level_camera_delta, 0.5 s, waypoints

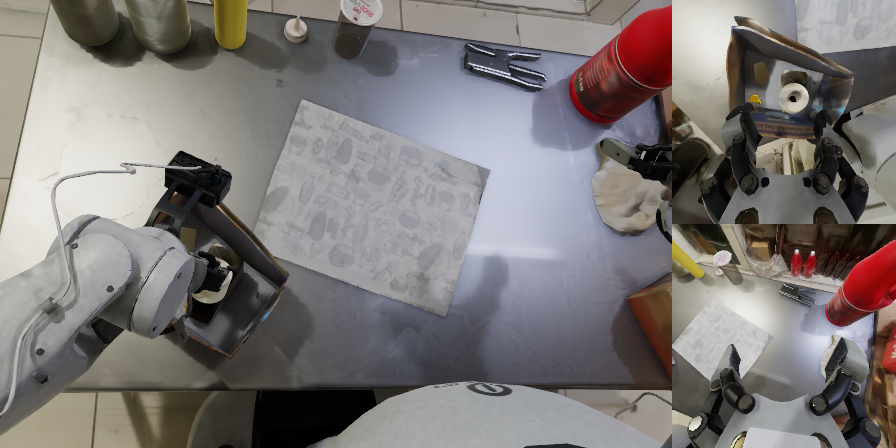R 544 588 322, -24 58 78, 96 3 28, 120. L -50 698 139, 17 95 25, 92 -6 -38, 76. Camera 867, 19 94 27, 98 -19 0

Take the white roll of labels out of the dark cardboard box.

L505511493495502501500
